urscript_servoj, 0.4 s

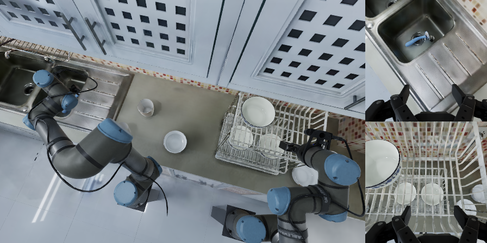R joints -73 -55 -111 -78 84 14, 374 -364 428, 47 0 -88, 1 -100 0, 88. L joints -27 -103 -98 -55 89 11, 405 796 214, 15 20 -97, 79 -61 0, 88. Camera 62 36 1261, 33 9 -94, 26 -97 0
servoj([-1.2802, -0.9563, -1.9380, -1.3699, 1.4613, 0.2454]) # right
rq_move(0) # right
servoj([-0.4668, -1.7977, -1.7175, -0.9673, 1.5465, 0.1867]) # left
rq_move(0) # left

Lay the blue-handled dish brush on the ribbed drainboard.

servoj([-0.4198, -2.1462, -1.5530, -0.7429, 1.5820, 0.0132]) # left
